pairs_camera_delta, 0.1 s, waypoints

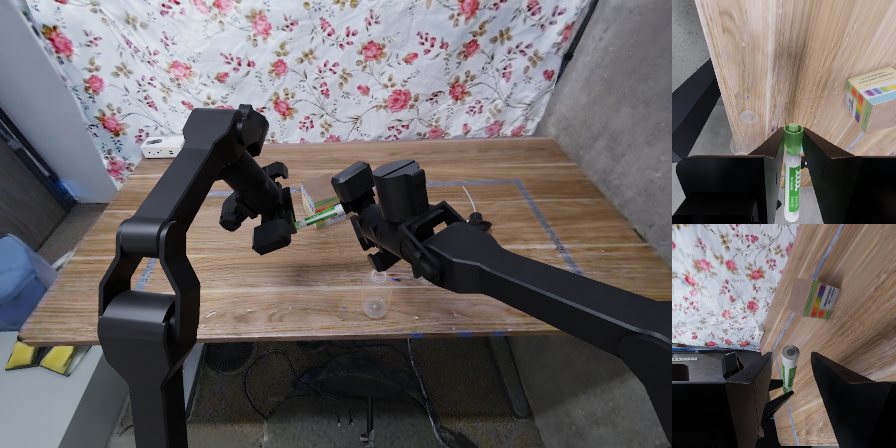R 26 -26 579, -42 -27 87, 41 80 44, 35. L -85 4 615, 39 54 74, -12 -77 63, 13. Camera 637, -2 -69 -72

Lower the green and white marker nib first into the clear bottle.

R: position x=-6 y=-4 z=+10 rotation rx=+0.1 ry=-0.5 rz=-0.3 grip=+1 | L: position x=+0 y=+0 z=+0 rotation rx=+0.1 ry=+0.1 rz=+0.6 grip=-13
